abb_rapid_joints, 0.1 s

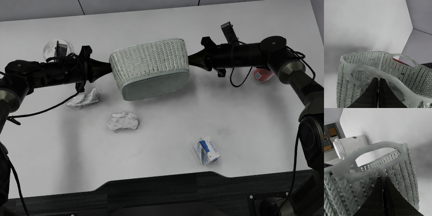R joints 2 115 -74 72 58 -15, 426 -114 145, 25 82 -52, -34 -43 -84, 0. L joints 0 111 -71 -75 59 14, 417 116 160, 25 -83 -49, 42 -37 83, 0. Camera 99 -2 859, 26 -2 -96, -9 -100 0
T_ROB_R: MoveAbsJ [1.8,115.1,-74.3,71.6,57.9,-15.0], vmax, fine, tool0;
T_ROB_R: g_MoveTo 0.0;
T_ROB_L: MoveAbsJ [-0.3,111.2,-71.4,-74.7,59.5,13.9], vmax, fine, tool0;
T_ROB_L: g_MoveTo 0.0;

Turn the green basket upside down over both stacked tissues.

T_ROB_R: MoveAbsJ [4.0,114.7,-74.9,72.3,61.8,16.6], vmax, fine, tool0;
T_ROB_L: MoveAbsJ [-3.1,111.7,-72.2,-74.9,62.8,-19.7], vmax, fine, tool0;
